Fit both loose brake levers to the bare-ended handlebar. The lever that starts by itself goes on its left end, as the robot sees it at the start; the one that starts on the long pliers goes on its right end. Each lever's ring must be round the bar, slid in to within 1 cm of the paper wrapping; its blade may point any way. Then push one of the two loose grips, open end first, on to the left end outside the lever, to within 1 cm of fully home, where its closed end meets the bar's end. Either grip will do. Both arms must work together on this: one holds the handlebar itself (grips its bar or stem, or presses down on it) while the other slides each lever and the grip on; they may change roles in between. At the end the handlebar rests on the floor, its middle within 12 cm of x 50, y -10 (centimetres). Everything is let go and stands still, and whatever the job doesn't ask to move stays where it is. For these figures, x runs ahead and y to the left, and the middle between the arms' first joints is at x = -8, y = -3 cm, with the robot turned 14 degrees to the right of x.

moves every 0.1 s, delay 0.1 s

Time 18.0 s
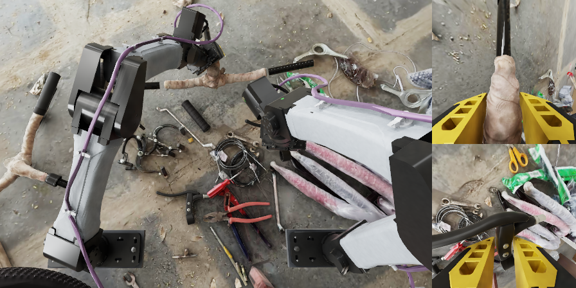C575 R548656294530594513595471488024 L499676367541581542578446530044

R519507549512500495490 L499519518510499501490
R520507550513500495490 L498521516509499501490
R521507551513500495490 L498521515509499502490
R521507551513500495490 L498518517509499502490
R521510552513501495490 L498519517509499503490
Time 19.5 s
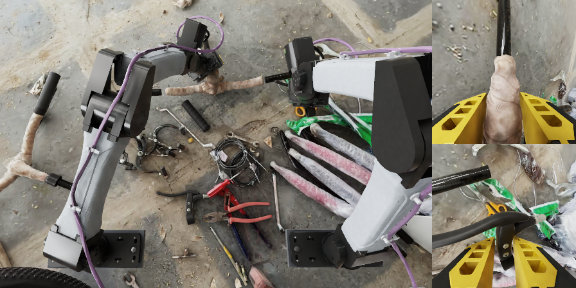C575 R572666328542587525590462480023 L499687366538584538580449532044

R504514526507500500490 L494520509505500505490
R502512525508500501490 L493520508505499505490
R501512524508500501490 L493520505504499505490
R501513524507500501490 L493520504504499504490
R501513524507500501490 L493519503504499504490
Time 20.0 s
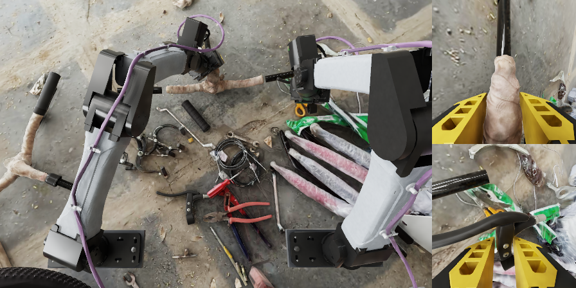C575 R574669332542587525590462480023 L499686367539583539580449531044

R501512523507500501490 L493520503503499504490
R499511519507500501490 L493519501502499504490
R498510518507500501490 L493519499501499504490
R497509517507500501490 L493519496499499504490
R497509517507500501490 L492519494498499504490
